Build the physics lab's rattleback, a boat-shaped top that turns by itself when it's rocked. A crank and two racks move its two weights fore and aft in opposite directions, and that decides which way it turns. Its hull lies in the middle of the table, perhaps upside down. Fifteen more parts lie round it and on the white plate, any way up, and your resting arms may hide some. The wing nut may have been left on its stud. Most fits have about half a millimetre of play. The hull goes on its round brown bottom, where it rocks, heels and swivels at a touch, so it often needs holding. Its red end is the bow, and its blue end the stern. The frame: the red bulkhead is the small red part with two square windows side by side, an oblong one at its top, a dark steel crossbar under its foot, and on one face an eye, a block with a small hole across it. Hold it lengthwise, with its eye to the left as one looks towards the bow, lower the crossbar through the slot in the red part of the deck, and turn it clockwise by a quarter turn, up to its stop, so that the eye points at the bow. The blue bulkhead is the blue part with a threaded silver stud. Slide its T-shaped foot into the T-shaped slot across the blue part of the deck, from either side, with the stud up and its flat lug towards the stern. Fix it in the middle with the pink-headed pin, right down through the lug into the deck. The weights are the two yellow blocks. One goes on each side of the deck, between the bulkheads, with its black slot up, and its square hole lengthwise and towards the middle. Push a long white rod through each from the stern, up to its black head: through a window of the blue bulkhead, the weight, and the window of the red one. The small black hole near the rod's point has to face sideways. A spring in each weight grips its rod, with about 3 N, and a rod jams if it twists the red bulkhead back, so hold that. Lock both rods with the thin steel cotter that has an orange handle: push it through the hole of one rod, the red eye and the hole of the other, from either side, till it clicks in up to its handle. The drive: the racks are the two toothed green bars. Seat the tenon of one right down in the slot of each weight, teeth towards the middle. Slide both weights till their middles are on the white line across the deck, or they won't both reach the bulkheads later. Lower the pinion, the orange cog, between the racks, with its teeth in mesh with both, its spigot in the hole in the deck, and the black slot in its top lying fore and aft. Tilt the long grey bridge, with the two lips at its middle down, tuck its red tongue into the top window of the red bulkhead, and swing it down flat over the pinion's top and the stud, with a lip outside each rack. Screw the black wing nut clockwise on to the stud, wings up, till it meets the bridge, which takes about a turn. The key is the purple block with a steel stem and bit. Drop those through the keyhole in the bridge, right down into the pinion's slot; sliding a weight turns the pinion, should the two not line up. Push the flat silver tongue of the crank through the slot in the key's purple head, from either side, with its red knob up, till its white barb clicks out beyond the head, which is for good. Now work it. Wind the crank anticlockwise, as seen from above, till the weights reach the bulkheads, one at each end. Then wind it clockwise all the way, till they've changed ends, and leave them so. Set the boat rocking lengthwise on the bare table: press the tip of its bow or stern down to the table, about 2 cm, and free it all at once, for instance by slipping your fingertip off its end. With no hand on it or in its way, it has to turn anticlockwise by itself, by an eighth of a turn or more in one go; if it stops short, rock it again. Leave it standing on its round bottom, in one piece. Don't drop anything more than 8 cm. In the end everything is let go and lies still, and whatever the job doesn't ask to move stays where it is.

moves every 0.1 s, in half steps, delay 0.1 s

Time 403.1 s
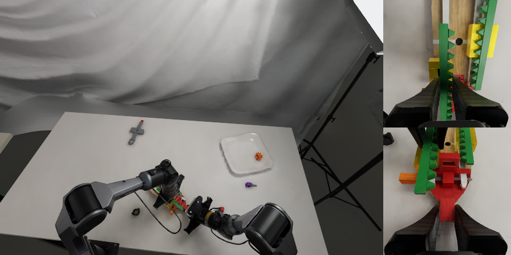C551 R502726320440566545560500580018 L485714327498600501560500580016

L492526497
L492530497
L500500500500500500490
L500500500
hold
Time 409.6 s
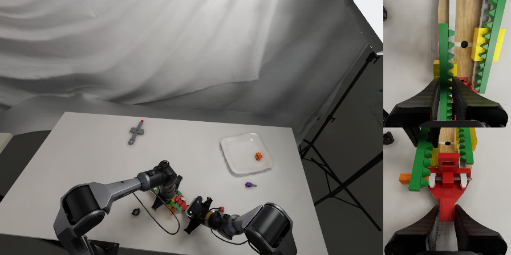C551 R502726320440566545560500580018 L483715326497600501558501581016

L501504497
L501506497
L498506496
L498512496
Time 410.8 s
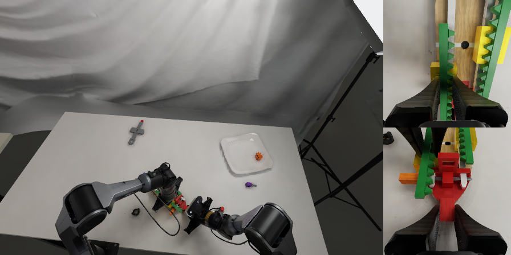C551 R502726320440566545560500580018 L483718327498600502558499581016

L498508496
L496508497
L496508497
L496506497
L497506499
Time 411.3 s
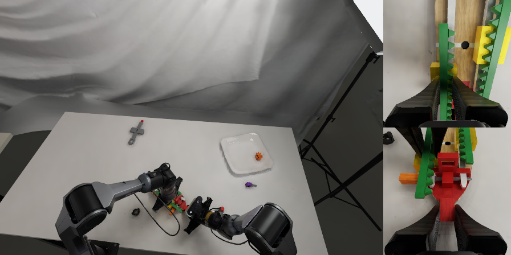C551 R502726320440566545560499580018 L483719327498600502558499581016

L497504499
L497504499
L494502501
L488498503499500503490
L480500510
L474500515
L467500523
L463498525
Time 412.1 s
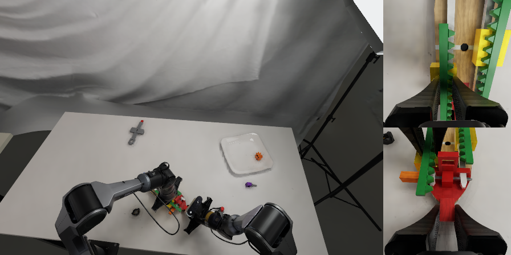C551 R502726320440566545560499580018 L483719327499600502559499581016

L468498520
L468500520
L468500520
L468500520
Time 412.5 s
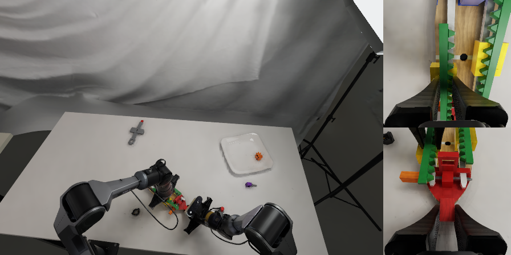C551 R502726320440566545560499580018 L480718330499600501559499581016

L473500518
L474500515
L472500516
L471500519
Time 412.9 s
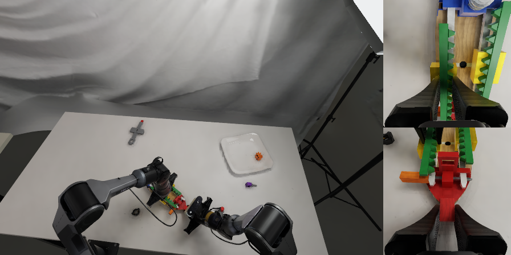C551 R502726320440566545560500580018 L477718331499600501559500581016

L470500517
L476500514
L480500510
L482500509
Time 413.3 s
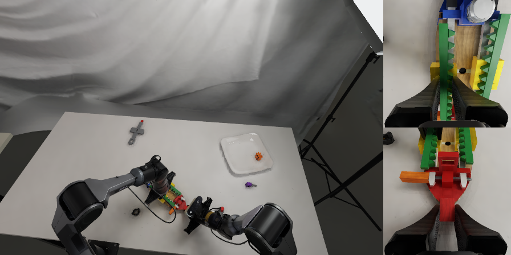C551 R502726320440566545560500580018 L476718332499600501559500581016

L484500508
L484500508
L484500508
L484500508
L484500508
L484500508
L484500508
L486498507
L487496504
L487496504
L488494503
L489494505
L489494505
L488494503
L489494505
L489494505
L488494503
L490494503
L494496501
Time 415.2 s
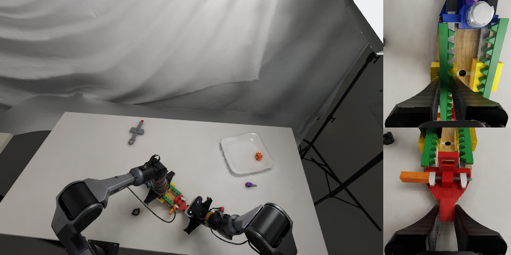C551 R502726320440566545560500580018 L475718333498600502559499581016

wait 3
L500502500
L502504499
L500504500500502500516
L500504500500500500516
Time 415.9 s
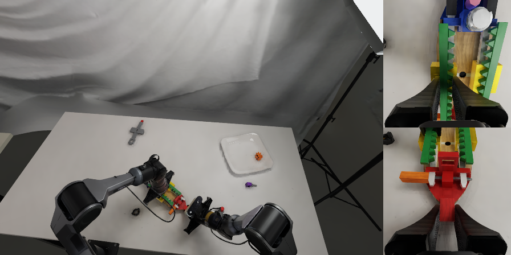C551 R502726320440566545560500580018 L474718333498600502558499581017

L502504499500500500512
L507504496
L512502497
L512502497
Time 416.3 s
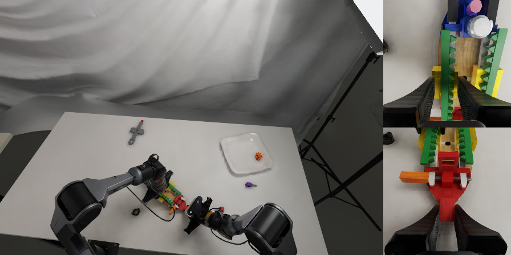C551 R502726320440566545560500580018 L473718334497600502559500581031

L510502497
L508502498
L506502499
L506502499
L504502500
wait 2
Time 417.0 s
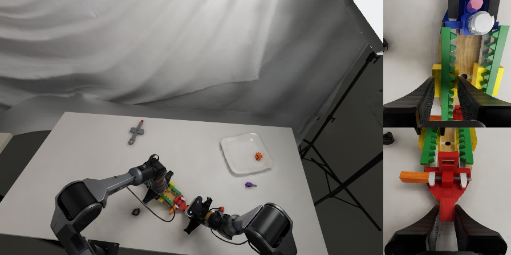C551 R502726320440566545560500580018 L473718333497600502559500581031

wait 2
R500500500500500500514 L500482500
L499460498
L502434499
R500500500500500500492 L501410497
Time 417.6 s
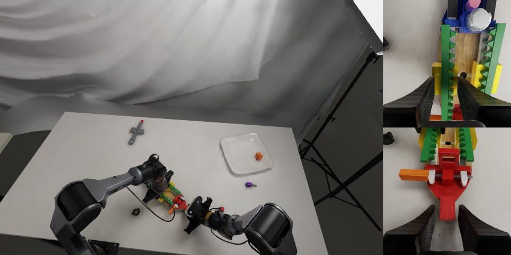C551 R502726320440566545560500580029 L473716333497600502559500581031

R500500500500500500491 L501428497
R500500500500500500494 L498456496
L496480497
R500500500500500500522 L497486499
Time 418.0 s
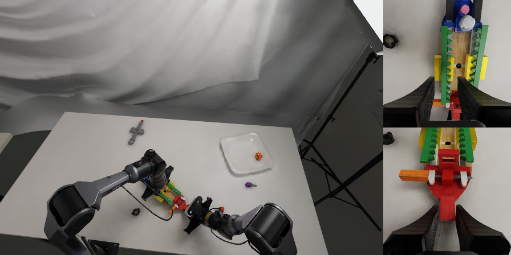C551 R502726320440566545560500580022 L474707333497600502558500581031

R500500500500500500522 L500488500
R500500500500500500512 L500486500
L500488500
L500492500
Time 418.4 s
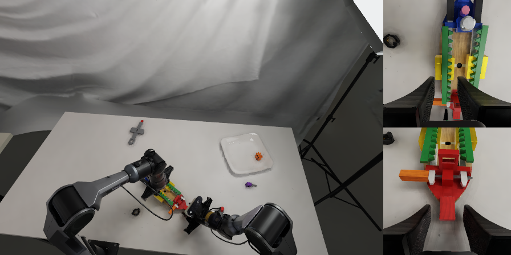C551 R502726320440566545560500580042 L474707333497600502558500581031

hold
R513484494
R524470486499502498500
R537460493496510497500
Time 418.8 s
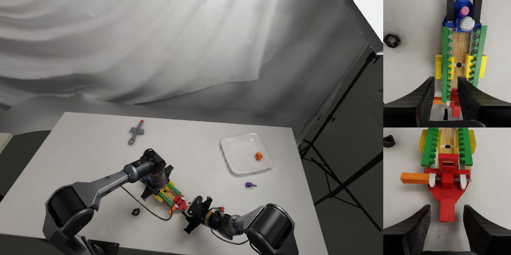C551 R502724320439565546560499580042 L474706333497600502558500581031

R547462501491516495500
R550470529487528495517
R552476550482536495517
R536488542487528495510
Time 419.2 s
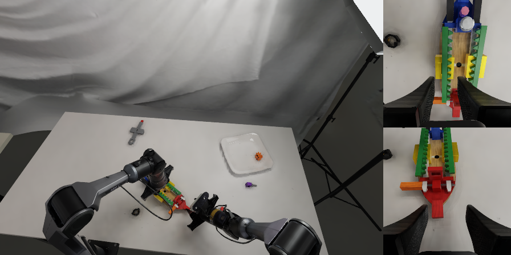C551 R508716322444566550568502574054 L474706333497600502558500581031

R533484549488532499500
R534482555487536500500
R542476566483544502500
R544472567482546504500
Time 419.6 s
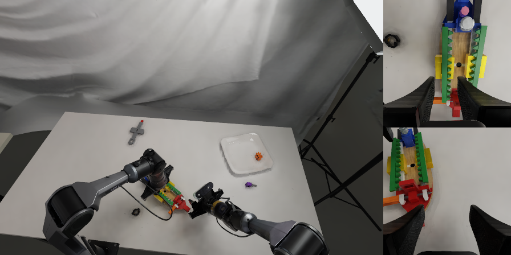C551 R513713331453569555579506561059 L474706333497600502558500581031

R546470562479546508500
R548468557479546508500
R547466550478546511500
R549464545478546511500
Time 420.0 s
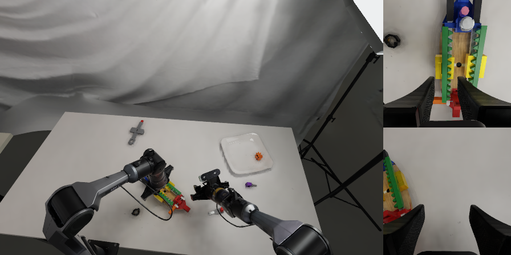C551 R519707342464572559591514539059 L474706333497600502558500581031

R548462539479546512500
R549460536479544512500
R551462535479544512500
R551466535477542511500
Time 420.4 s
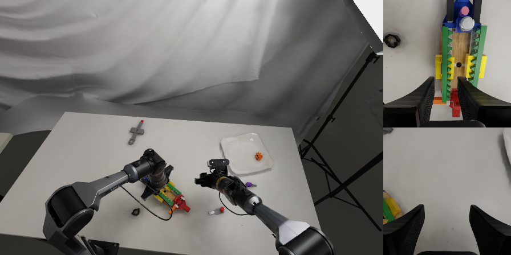C551 R525700349473575560596524514059 L474706333497600502558500581031

R554476538476544514500
R557486543475544512500
R562504550473544513500
R567516554472544511500
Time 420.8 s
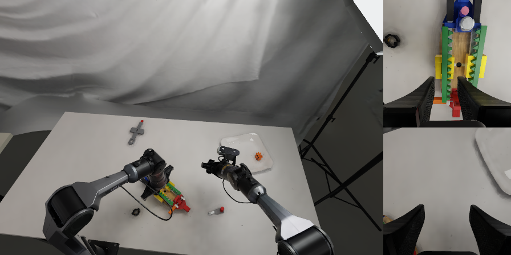C551 R533694357480579558594531489059 L474706333497600502558500581031

R550518533479530508500
R550520533479530508500
R556520537478532509500
R548518530481528507500
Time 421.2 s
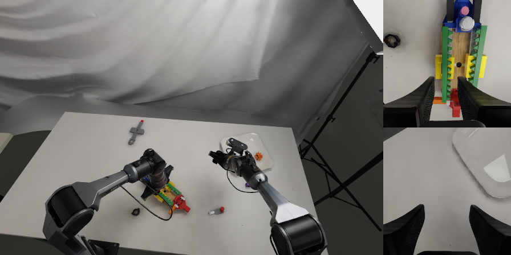C551 R541696364486584553589534469059 L474706333497600502558500581031

R555520531480530510500
R561522533478532511500
R553520525482526509500
R559522525482528509500
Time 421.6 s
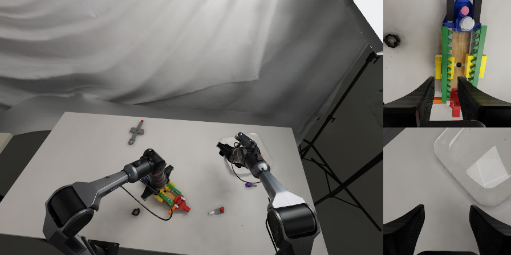C551 R550698371490587548581535452059 L474706333497600502558500581031

R564524526479532512500
R555520522482528509500
R561524519481530511500
R566526521479532512500
